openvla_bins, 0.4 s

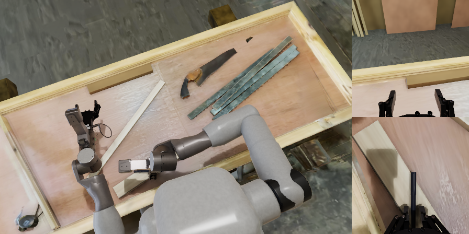R -110 229 1069, -26 33 91, -4 -94 33, 19. L -369 -48 1031, -21 -79 57, 97 -22 5, 70. Camera 1124, 0 -33 -94

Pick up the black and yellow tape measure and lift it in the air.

136 116 95 128 106 135 116 128 128 128 128 128 128 255
